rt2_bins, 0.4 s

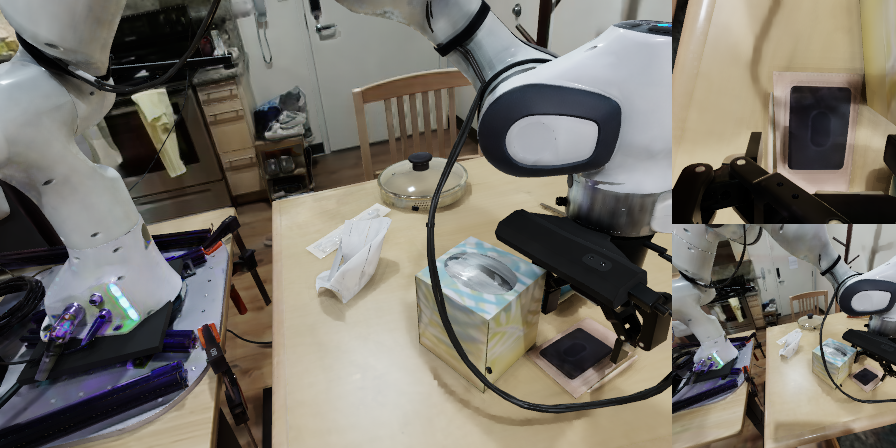R 606 -284 48, -5 -3 -100, -28 96 -1, 88. Camera 316 -590 478, 5 85 -53, 97 -17 -17

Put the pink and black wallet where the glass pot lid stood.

0 128 128 128 128 128 128 0
